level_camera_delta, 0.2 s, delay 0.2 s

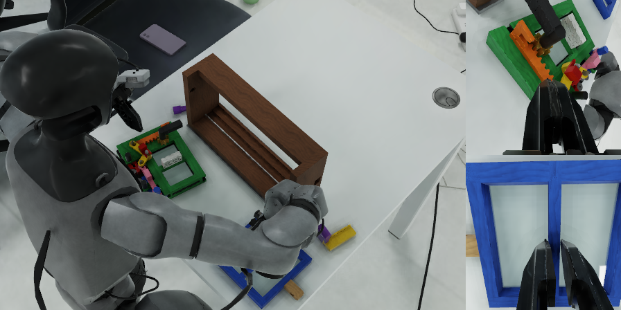R 57 1037 445, -19 97 -18, -69 0 73, 10. L -201 995 722, 57 63 -52, -16 -54 -82, 0. Camera 1054, 0 84 55, 100 0 0

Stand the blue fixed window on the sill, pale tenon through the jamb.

R501479498500500500490 L500500500
